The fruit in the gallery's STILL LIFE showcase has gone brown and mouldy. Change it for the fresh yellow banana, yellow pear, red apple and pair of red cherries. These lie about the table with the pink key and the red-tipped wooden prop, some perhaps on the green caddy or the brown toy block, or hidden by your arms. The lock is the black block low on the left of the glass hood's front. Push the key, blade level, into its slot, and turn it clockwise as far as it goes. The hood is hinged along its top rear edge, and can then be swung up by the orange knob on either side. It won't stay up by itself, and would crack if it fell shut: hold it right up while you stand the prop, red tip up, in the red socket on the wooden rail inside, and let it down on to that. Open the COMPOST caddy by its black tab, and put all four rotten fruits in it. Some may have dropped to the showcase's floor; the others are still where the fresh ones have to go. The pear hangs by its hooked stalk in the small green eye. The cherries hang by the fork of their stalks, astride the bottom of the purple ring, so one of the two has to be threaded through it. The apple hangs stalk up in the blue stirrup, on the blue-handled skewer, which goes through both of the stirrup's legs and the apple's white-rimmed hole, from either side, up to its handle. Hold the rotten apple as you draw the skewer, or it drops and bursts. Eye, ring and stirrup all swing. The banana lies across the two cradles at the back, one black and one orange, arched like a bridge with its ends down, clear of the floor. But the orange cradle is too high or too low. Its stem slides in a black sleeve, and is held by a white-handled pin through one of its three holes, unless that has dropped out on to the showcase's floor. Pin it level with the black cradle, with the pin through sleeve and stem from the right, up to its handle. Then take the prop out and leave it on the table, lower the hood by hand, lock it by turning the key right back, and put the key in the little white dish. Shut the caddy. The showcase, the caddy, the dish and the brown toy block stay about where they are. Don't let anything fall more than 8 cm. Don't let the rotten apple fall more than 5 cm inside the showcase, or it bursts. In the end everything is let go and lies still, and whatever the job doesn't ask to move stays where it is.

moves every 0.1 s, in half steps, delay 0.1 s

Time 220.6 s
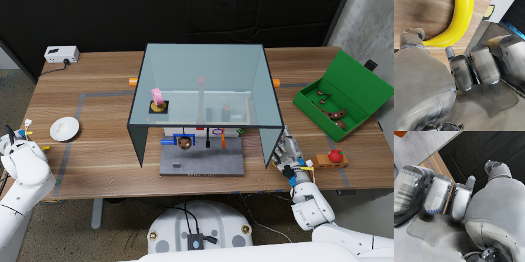C560 R562668356442460571496415448026e629626246 L355699345485598487409491541047e391632237

L472506500499494490500
L466502500500492494500e504508502
Re495508482 L474504498500494494500e506508502
Re495510480 L484508499500496494500
L486504499500496496500
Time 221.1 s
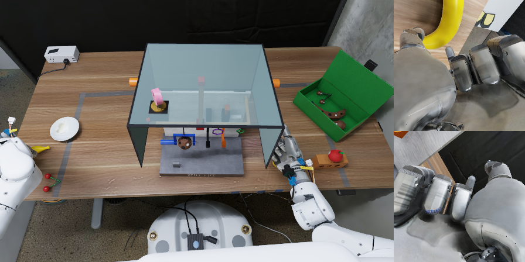C560 R562667356442460571496415448026e629627244 L348700345493599486406498535047e391633239

L488504501
L486502501500498496500
L486504501500496496500
Re495508482 L488504501
Re495508482 L498504502
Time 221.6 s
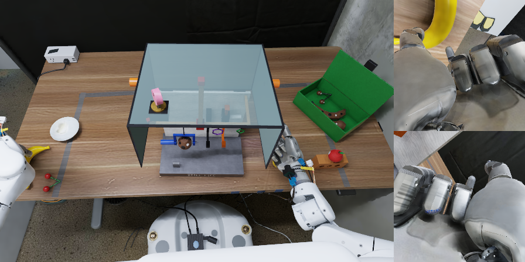C560 R562667356442460571496415448026e629627243 L343700344496599486405501531047e391633239

L502504500
L502504500
L502504500
L504504500
L502504500
hold
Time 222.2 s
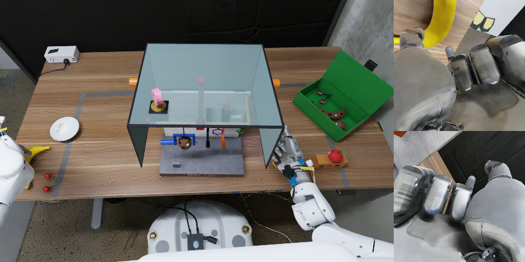C560 R562668356442460571496415448026e629628241 L343700344497599486405501531047e391633240

hold
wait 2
R500500506500498498500e500502500
R502500524502496494500e498504502
R513496547507494490500e496508504
R527494570509492487500e494510504
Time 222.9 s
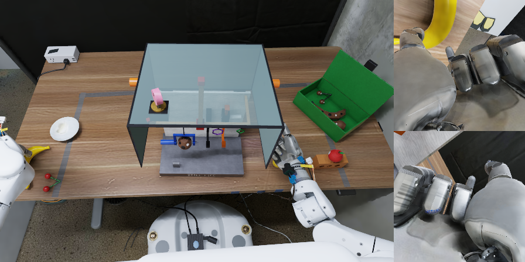C560 R562668360438461568495415447026e628629241 L344701344496599486405501531047e391633240

R546488585509492483500e494512504
R570486591507494482500e494510502
R590482589505498486500e494510502
R605480580503500490500e494510500
R610478566500502496500e496508500
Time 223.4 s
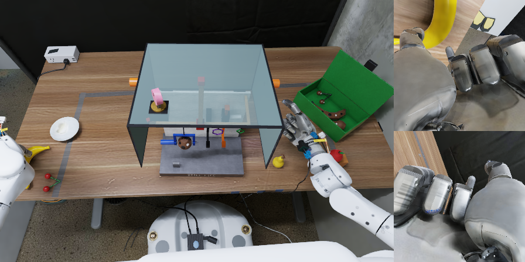C560 R578667380428468562488418444026e627631241 L344701344496599486405501531047e391633240

R607476552e496506498
R586478534500504500500e498504498
R557484520e498502498
R526490508e500500498
R506496502
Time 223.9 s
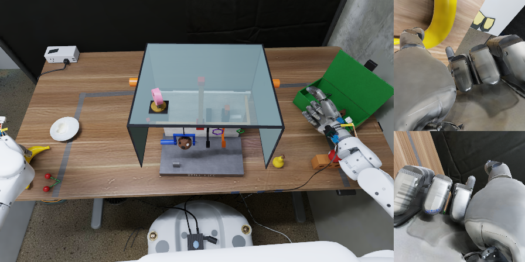C560 R595664387429468563487418444026e626633241 L344701344496599486405501531047e391633240

hold
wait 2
L491514509500504502500
L485526517500508504500
L487520513
L494518506
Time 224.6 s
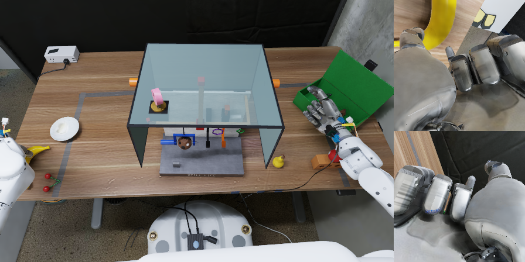C560 R595664388430468563487418444026e626633241 L342705346494599485406500535047e392635241

L496520502
L500524498
L500516498
L500512500
L500514500
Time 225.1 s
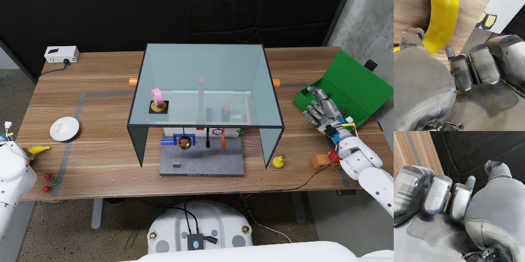C560 R595664388430468563487418444026e626633241 L341709346494599486406499535047e393636241

L502516500
L502514500
L500510500
L500504500
hold
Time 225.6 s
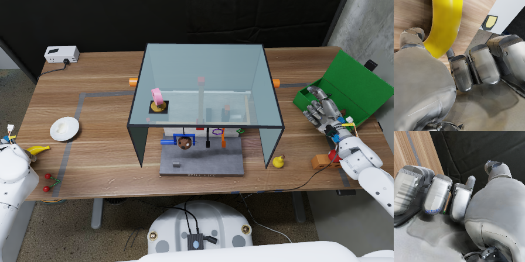C560 R595664388430468563487418444026e626633241 L341712346494599486406499535047e394638241

hold
hold
L500500502502500500460
L500500502502500500460
L500500500500500500471
L500500498500500500471
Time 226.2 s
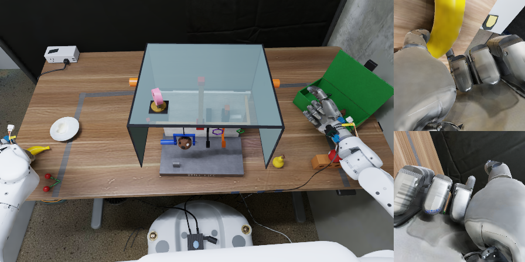C560 R595664388430468563487418444026e626633241 L341712346494599486406499535032e394638241

L500500500500500500471
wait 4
L500478500
L500456500
L510444499502502504490
L522450496502504506490
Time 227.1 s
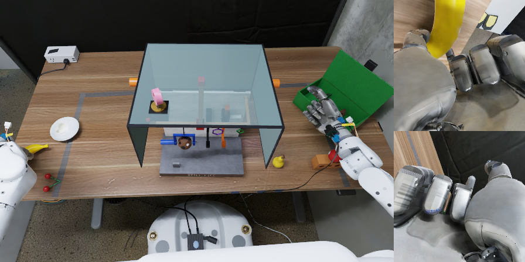C560 R595664388430468563487418444027e626633241 L342705346494599487406499534032e393636240

L549474489499510512490
L565490485501512516490
L571504483501512514490
L572506481501512514490
L573500483503512514490
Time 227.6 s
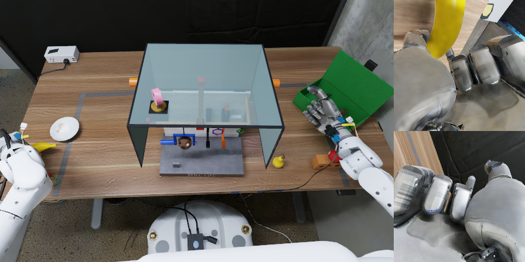C560 R595664388430468563487418444027e626633241 L354701344482598490410488541032e392635235

L575500485503514514490
L573496485503514514490
L573494485505514514490
L571492487505514512490e518524477
L571494485505512512490e524530476
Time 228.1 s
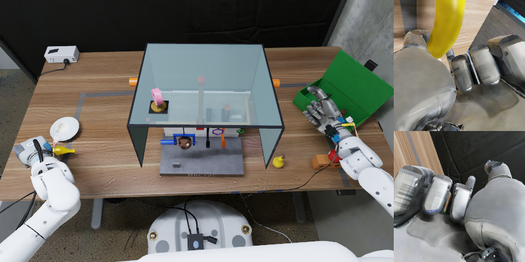C560 R595664388430468563487418444027e626633241 L373698341466594498419472551032e394637230

L578502481505510510490
L578504481503512508490
L571488491505512510490
L569484495507512513490e536536474
L564488497505512510490e547544463
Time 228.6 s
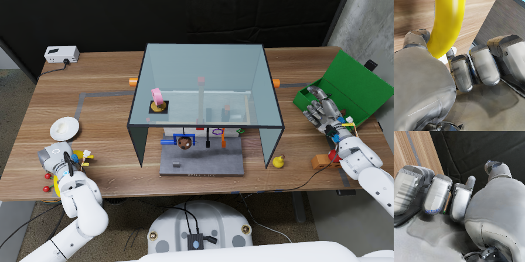C560 R595664388430468563487418444027e626633241 L390696337456590505428461557032e398642227

L543506485
L537514483500504500490
L535498492504506504490e538526469
L535498492504506504490e547530461
L529506486
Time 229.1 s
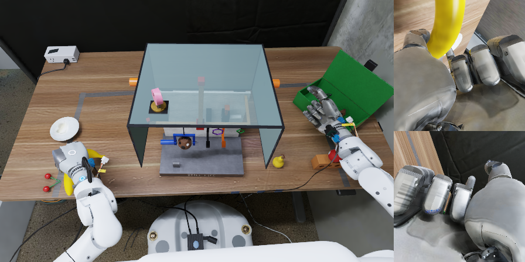C560 R595664388430468563487418444027e626633241 L400694337451586512435454561032e406649221

L525508488500502500490
L520500495e532516478
L516498495502502504490e536518474
L517502491
L517506491500502500490
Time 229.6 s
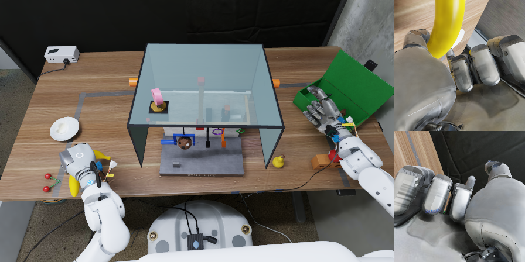C560 R595664388430468563487418444027e626633241 L405694335449585514437452561032e413653215

L514502495
L508500497e517506487
Le517506489
hold
hold
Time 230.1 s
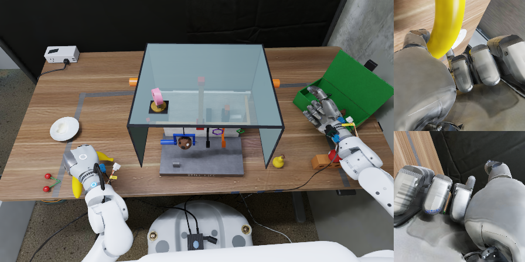C560 R595664388430468563487418444027e626633241 L407695334449585514437452562032e416654213

hold
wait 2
L512500499502504504490e506502498
L550500496505512512490e517508493
L601504487509520521490e531514488
L642500480514528525490e541516485
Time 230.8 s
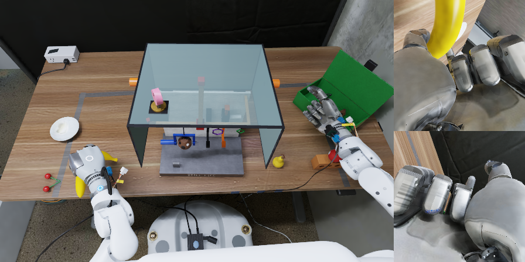C560 R595664388430468563487418444027e626633241 L414693334444580521445445563032e418655212

L660486477519534521490e543516485
L650476476519532517490e535512486
L602482481511520511490e525508492
L543498491504506502490e512504497
L506500500
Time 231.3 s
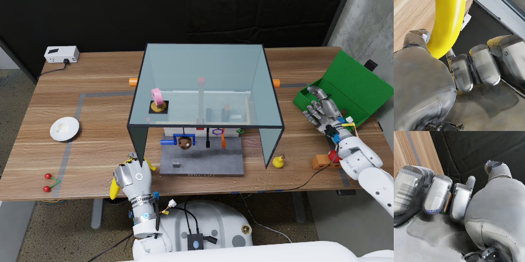C560 R595664388430468563487418444027e626633241 L447689328440567545471430565032e426657208

hold
hold
hold
L530498498504508504490
L560496496507516509490
L544498497506512506490
